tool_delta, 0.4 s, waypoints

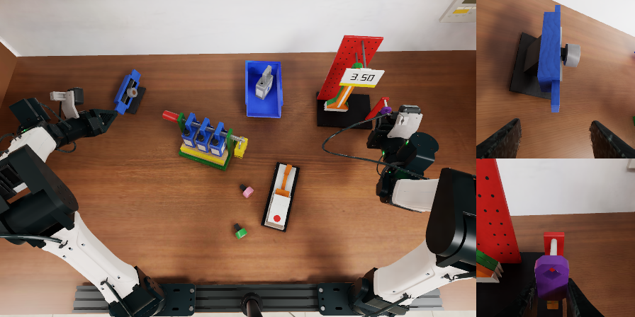R 386 679 393, 8 24 97, 100 0 -8, 21. L -385 717 426, 48 52 71, 84 -50 -20, 54. Camera 790, -1 93 37, 100 1 0

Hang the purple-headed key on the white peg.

R501500503500501500487 L500500500500500500499
